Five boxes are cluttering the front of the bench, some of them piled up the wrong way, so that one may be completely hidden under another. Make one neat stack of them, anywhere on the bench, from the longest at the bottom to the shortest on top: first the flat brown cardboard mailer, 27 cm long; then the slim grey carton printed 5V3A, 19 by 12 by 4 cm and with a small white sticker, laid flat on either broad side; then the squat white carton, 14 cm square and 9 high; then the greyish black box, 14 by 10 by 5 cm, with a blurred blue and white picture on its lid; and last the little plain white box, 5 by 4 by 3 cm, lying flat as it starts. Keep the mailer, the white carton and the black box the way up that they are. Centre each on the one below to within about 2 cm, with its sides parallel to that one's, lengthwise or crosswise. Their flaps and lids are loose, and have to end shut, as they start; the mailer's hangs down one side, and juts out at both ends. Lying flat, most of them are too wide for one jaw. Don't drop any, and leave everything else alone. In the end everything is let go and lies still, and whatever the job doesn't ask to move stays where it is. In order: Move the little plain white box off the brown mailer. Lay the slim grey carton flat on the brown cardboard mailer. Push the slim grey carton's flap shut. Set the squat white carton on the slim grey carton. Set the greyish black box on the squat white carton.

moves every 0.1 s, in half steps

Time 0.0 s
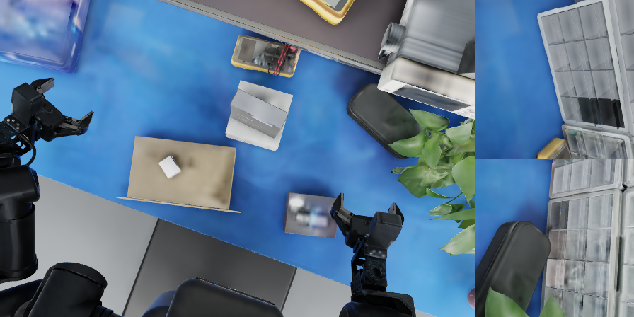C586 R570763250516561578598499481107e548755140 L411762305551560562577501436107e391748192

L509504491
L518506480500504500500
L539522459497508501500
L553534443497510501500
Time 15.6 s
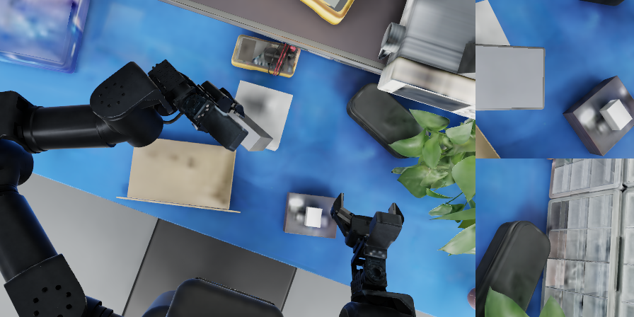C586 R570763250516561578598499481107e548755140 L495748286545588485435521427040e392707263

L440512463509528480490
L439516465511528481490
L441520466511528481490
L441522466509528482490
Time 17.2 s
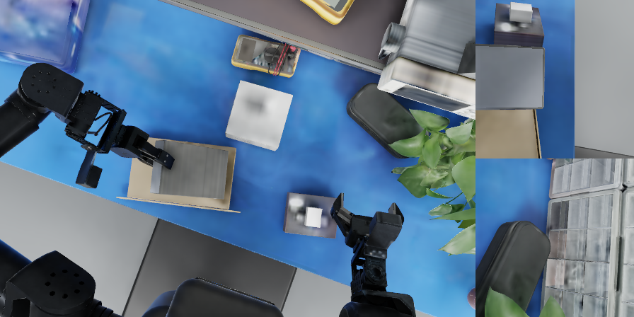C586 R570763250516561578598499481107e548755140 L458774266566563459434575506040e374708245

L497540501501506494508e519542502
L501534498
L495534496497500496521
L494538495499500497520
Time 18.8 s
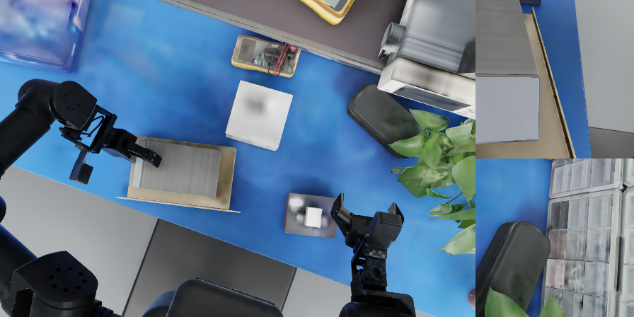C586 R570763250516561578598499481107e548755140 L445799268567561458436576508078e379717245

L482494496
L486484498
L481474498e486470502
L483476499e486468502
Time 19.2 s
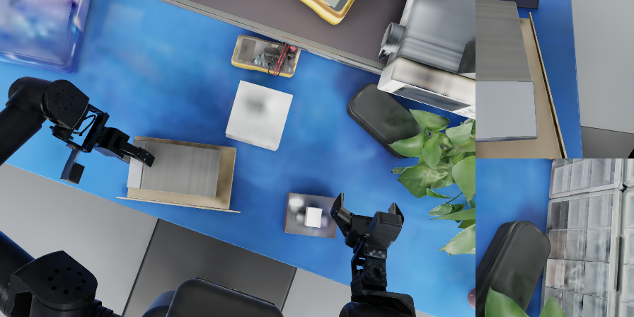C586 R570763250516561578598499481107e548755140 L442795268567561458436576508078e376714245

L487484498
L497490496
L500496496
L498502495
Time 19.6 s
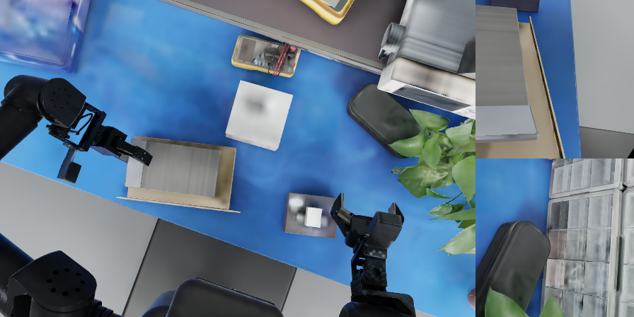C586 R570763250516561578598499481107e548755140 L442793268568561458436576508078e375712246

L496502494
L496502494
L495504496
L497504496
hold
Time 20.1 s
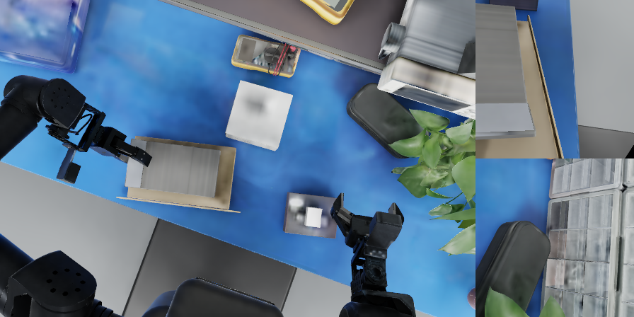C586 R570763250516561578598499481107e548755140 L441793268567561458436576508078e375712245

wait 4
L496500500
L493500501
L486500502
L481500502
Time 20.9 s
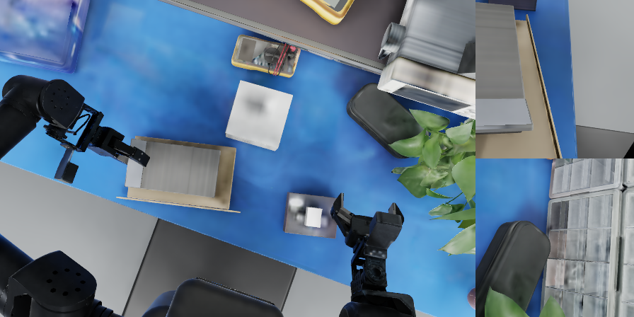C586 R570763250516561578598499481107e548755140 L439794268567561458436576508078e375711245

L484500501
L486500502
L486500502
L488500503
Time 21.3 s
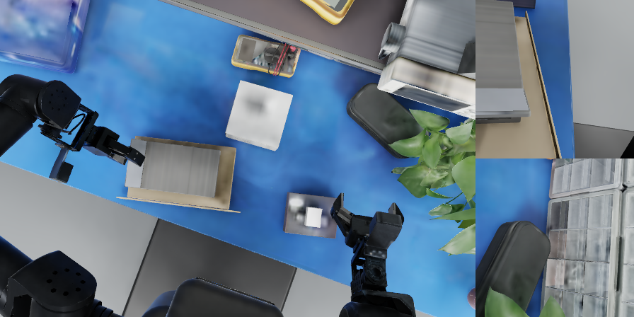C586 R570763250516561578598499481107e548755140 L437794268567561458436576508078e374710245

L488500503
L490500502
L492500503e497486505
L490498502e497486505
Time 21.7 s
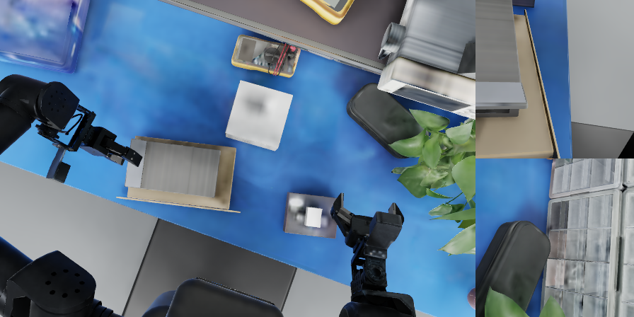C586 R570763250516561578598499481107e548755140 L435794268567560458436576507078e374709245

L492498503
L498498504
hold
hold
L500490500
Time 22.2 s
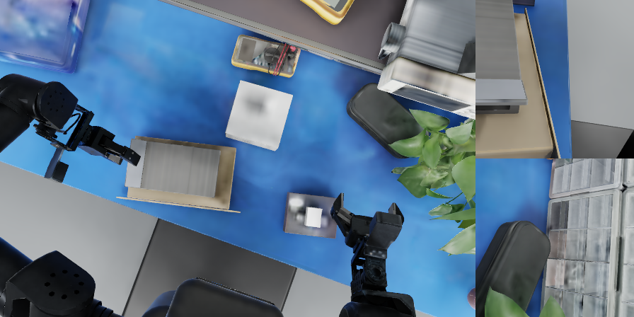C586 R570763250516561578598499481107e548755140 L434793268567561458436576507078e374708245

L500482500
L499468497
L504456497
L514464493
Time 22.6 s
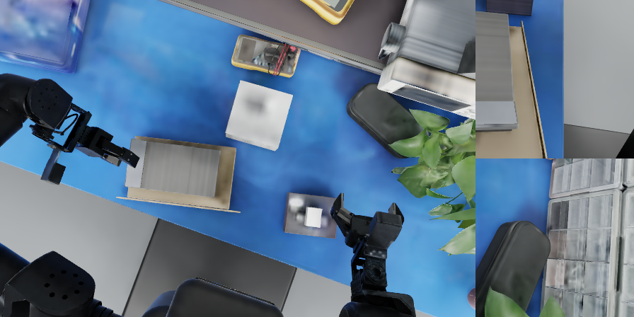C586 R570763250516561578598499481107e548755140 L435787267567561458436576507078e372705244

L527476490
L529496489
L527512490
L519522492
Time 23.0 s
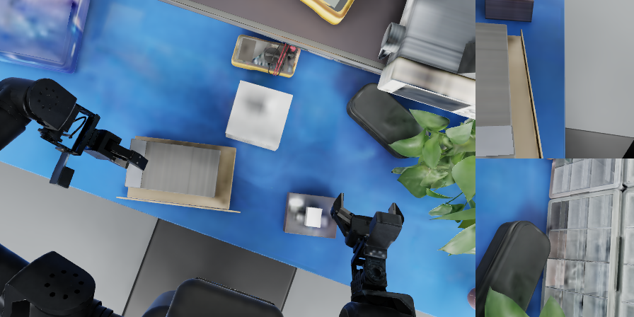C586 R570763250516561578598499481107e548755140 L441787265567561458436576508078e372705244

L510526494
L502526496
L498524499
L500524500
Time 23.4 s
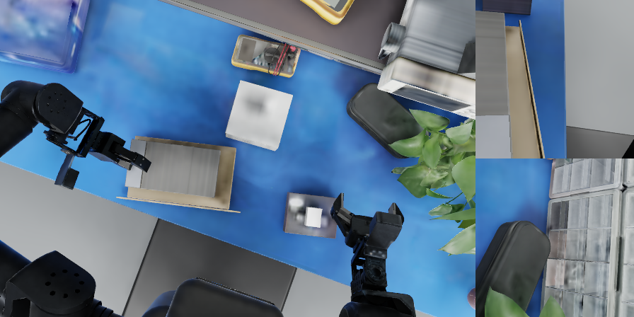C586 R570763250516561578598499481107e548755140 L441792264567561458436576508078e373708244

L504524500
L508522497
L510520498
L512518497
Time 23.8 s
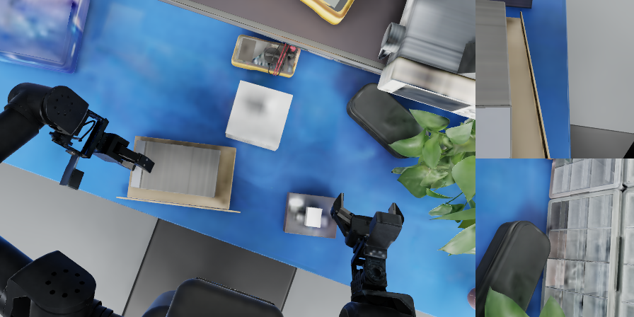C586 R570763250516561578598499481107e548755140 L442795264567561458436576508078e374710245

L514514498
L510510498
L509508500
L509506500
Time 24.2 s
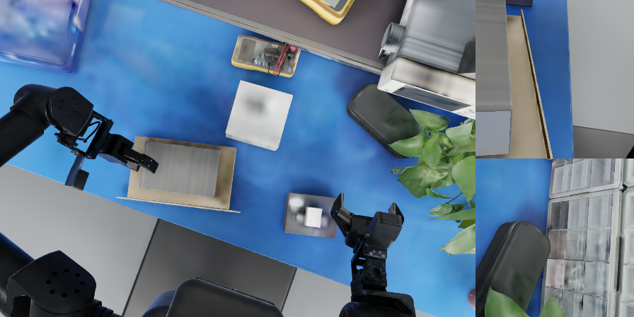C586 R570763250516561578598499481107e548755140 L445798264567561458436576508078e376712246

L512504499
L510504498
L510502498
L512502499
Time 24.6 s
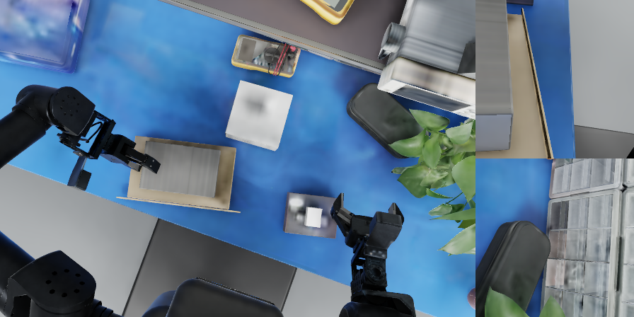C586 R570763250516561578598499481107e548755140 L446798264567561458435576507079e376713246

L509502500
L507500499
L507500499
L507500499
L507500499
L507500499
L507500499
L507500499
L503498499
L498498499
L490488502
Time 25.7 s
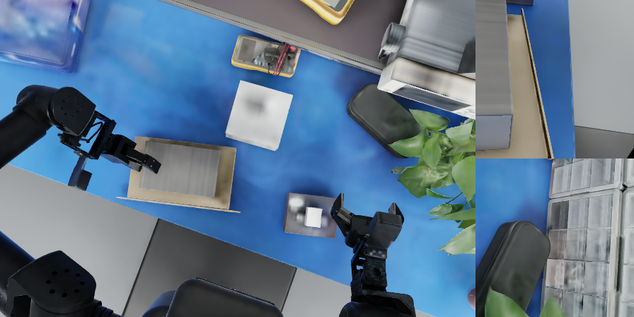C586 R570763250516561578598499481107e548755140 L446798264567561458435576508079e376713246

L483478503
R496500503500496500500e529494496 L483464508500496500500
R494502508498494499500e541492497 L488454512497494501500
R499506515494488493500 L501456521495488506500
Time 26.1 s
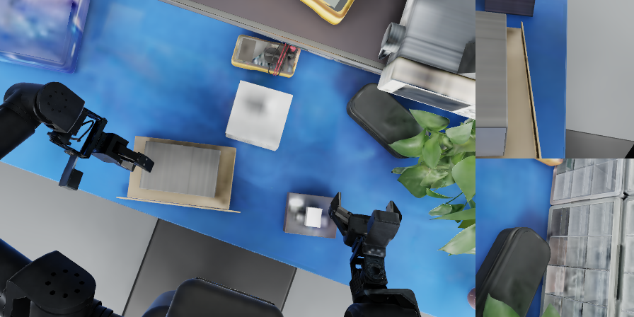C586 R569764251513561578599498485107e554753140 L443791265568561459435576503079e373709245

R485506526494478493500 L519460529493480510500
R470512539495466491487 L531474537490472513491
R464520547492460489487e610468534 L539488543486466516491
R463530551491454487471 L548496547483462518480
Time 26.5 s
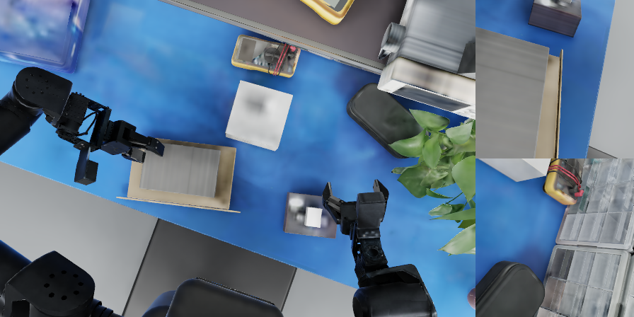C586 R563766258499564576600494506096e569751145 L450786272570563467430570484072e373707245

R469532556492452485478 L555496548481460517485
R466542553488448483464 L561498549480458519475
R465544554488446483474 L563500550479458521481
R467544555490448484463 L568498548480458519473
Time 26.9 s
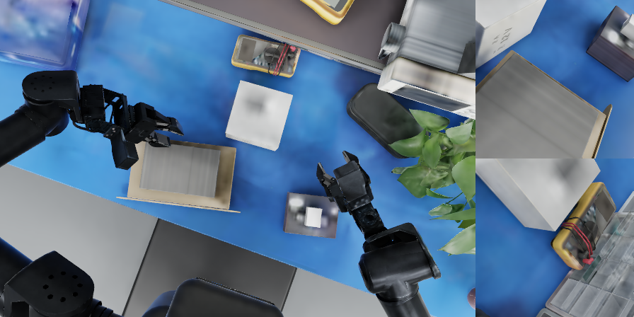C586 R554775268478571567589487543055e590739158 L461786284569570480431554451044e374708245

R466544557490448484474 L567498549481456517482
R466542557490448484472 L568498548481458517480
R466538559492448485483 L568498552481458517488
R464532563492448485488 L570498553481458517491
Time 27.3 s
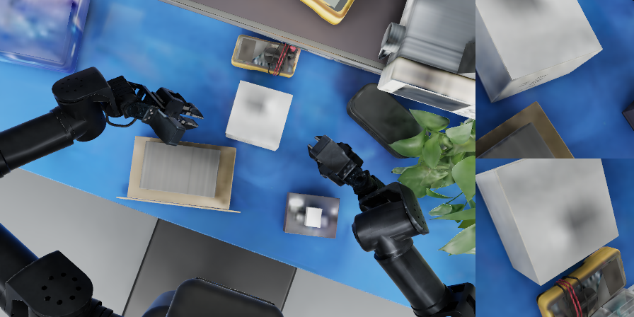C586 R546784279462578549565485574019e597731177 L474787295562578491446534423018e379712249

R461530564492448485495 L570500553481458517500e562546533
R462520562493454486500 L565502546484464515500e565546531
R467514555494460488500 L557506538484468510500
R476504542496472494500 L536510528489476508500
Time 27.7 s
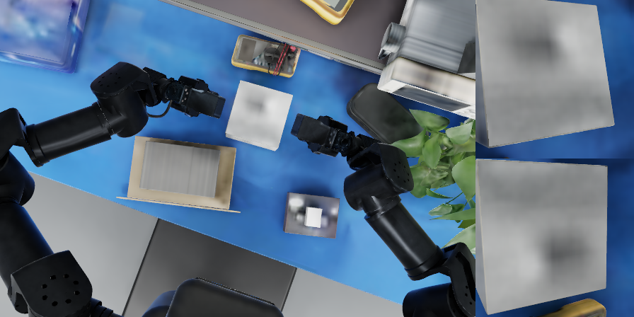C586 R538790289455584529534486593014e593727196 L486790304554584496467517407015e391720256

R486502529498484495500 L526504521495484506500
R493500514499492497500 L510500511496492503500
R496500505 L506496505
hold
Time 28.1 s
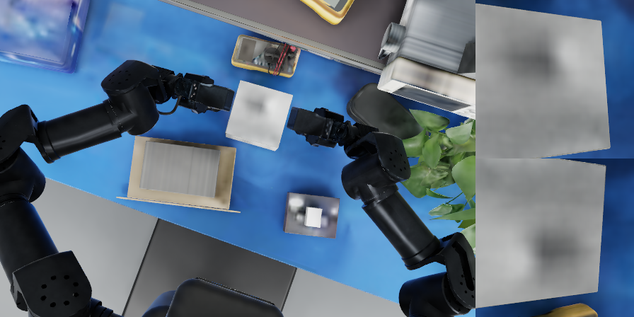C586 R536790293455585525527486595014e590726202 L489791306552586498473513405015e396722258

hold
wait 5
R504512502 L498510499
R504522502 L500522500
R501546503 L500546500
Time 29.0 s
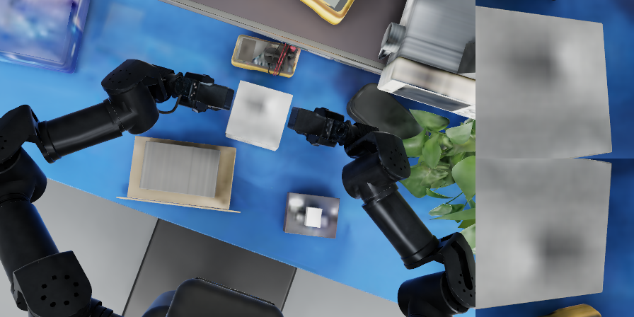C586 R537793294455585526527486595014e589727202 L489793307552585498473514405015e396723258

R495562502 L502564496
R495568497 L502570492
R495564497 L503568493
R489550499 L508552493
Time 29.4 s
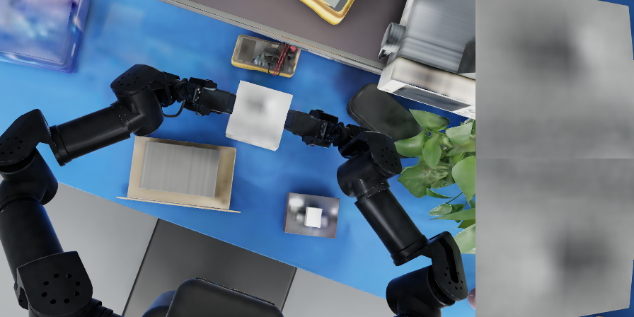C586 R536805294455585525527486595014e585731203 L490805307552585498473514405015e400727257

R482536500 L512540493
R477516502 L519520492
R475506501 L519508487501502498500
R475498501501496503500 L519500487500504496500
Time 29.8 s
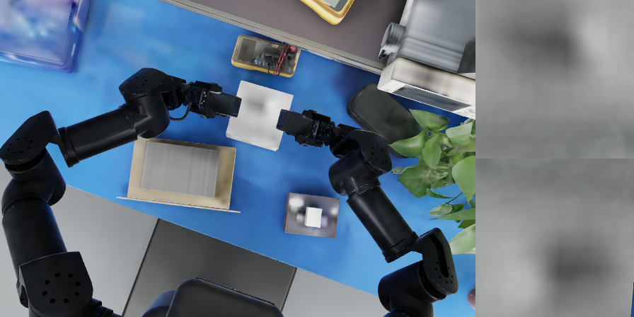C586 R532808294455586525527486595014e582733204 L493808306552585498474514405015e403729257

R473494501502494505500 L521496483498504495500
R470492499502496505500 L524494482498504495500
R467492500502496505500 L527494480498506495500
R466492502502496505500 L527494480498506495500
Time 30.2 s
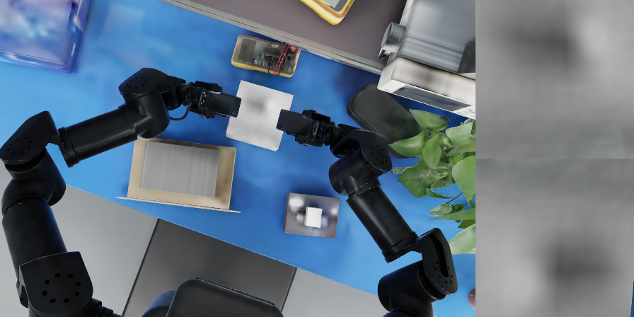C586 R532809295455586525527486595014e582733204 L493808306553585498473514405015e403729257

R467492500502496505500 L529494481498504495500e510512494
R467480500502494505500 L527482480498504495500e506510496
R467468500502494505500 L527470480498504495500
R466444502502494505500 L528446482498506495500
